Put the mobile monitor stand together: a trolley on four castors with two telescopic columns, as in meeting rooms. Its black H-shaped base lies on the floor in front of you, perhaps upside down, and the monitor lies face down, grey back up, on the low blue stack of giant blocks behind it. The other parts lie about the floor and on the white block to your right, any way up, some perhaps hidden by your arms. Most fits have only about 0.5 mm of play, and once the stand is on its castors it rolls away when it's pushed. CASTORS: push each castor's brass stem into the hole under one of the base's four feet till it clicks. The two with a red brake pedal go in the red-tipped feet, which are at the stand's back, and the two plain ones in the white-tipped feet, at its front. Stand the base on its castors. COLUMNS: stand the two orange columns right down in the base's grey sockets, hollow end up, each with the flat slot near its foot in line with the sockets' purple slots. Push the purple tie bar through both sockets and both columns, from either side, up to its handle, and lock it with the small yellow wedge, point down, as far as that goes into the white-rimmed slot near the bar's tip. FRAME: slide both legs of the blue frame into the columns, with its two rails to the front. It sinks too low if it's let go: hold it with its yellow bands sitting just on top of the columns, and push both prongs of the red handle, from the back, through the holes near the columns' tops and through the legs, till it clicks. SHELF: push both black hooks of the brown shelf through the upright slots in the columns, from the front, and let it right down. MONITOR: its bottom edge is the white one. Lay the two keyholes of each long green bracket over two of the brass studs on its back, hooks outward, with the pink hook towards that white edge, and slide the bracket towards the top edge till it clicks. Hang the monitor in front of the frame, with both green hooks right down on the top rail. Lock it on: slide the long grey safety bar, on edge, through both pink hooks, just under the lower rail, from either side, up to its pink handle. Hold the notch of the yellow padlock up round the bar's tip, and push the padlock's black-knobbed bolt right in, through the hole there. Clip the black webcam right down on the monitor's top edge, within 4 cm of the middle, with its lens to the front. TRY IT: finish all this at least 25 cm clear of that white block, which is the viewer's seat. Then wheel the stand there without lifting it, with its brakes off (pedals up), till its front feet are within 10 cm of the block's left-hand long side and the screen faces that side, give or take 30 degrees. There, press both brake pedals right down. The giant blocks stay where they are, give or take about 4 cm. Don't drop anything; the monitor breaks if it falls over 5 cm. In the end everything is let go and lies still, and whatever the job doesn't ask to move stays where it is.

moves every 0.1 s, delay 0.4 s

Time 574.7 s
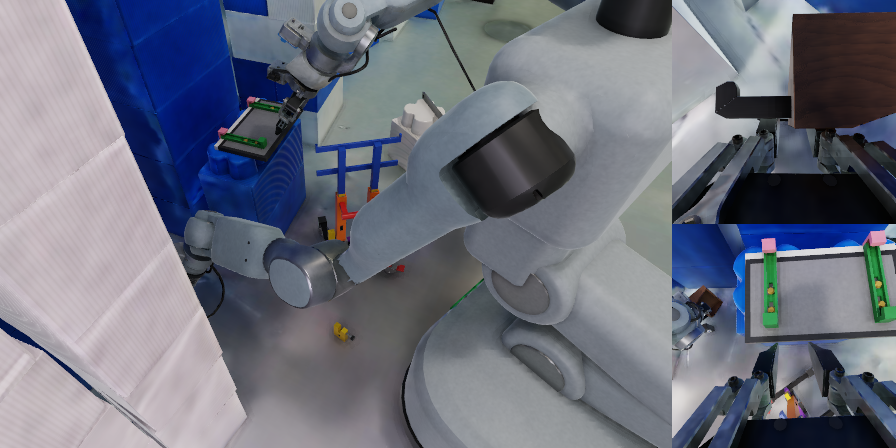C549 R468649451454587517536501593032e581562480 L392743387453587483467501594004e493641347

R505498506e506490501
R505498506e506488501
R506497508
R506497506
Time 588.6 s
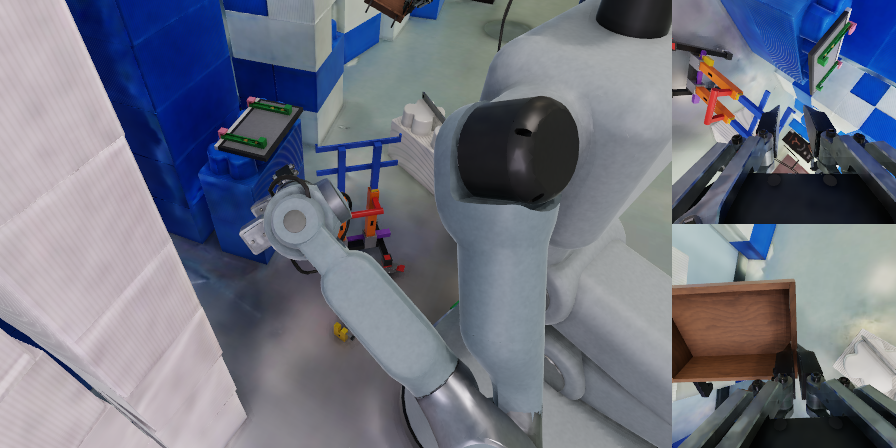C549 R550633568481581555588539472005e643587485 L478640401490553584446426541024e546639281

R498501499
R498501499
R498501499
R498501499
R498501499
hold
R492517490496498498496e493505501
R473557462488492494496e477517501
R453606421477483488496e459534499
R469580440483488491496e470525498
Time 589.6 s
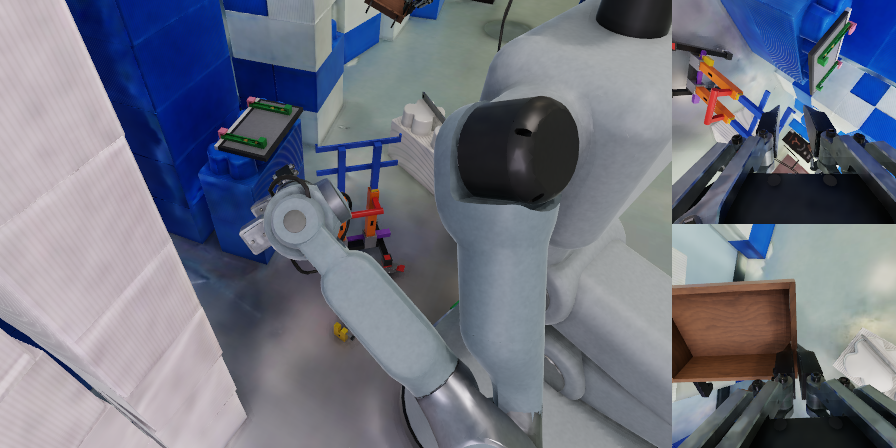C549 R549633568481582555588539472005e641589485 L478640401490553584446426541024e546639281

R471592419480486490496e465533492
R467615377471479486496e450547483
R472592396478482489496e460539485
R486579396480484490496e465537479
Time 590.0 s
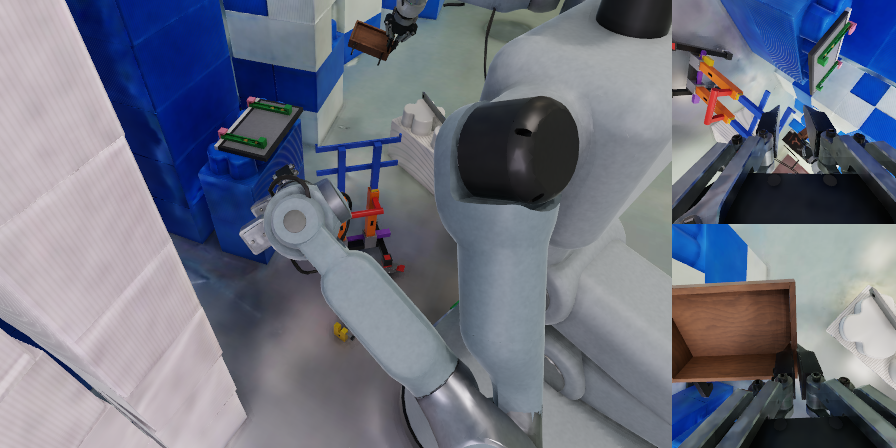C549 R535663545483593531595524480005e630597484 L478640401490553584446426541024e546639281

R491577378475482489496e461541471
R491560397481485492496e470533476
R501539426487490494496e481524479
R503524450490493496496e487516485
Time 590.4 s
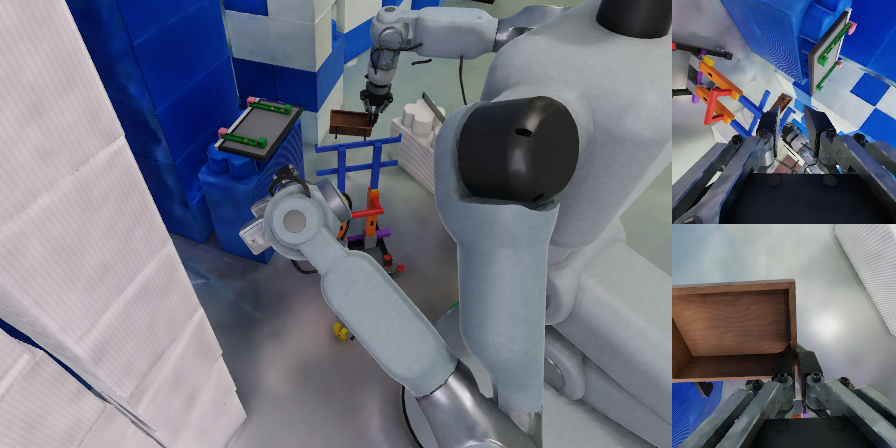C549 R525696507493600499600507499005e615612478 L478640401490553584446426541024e546639281

R499518458493494498496e490512488
R503505494
R502500505
R501500503
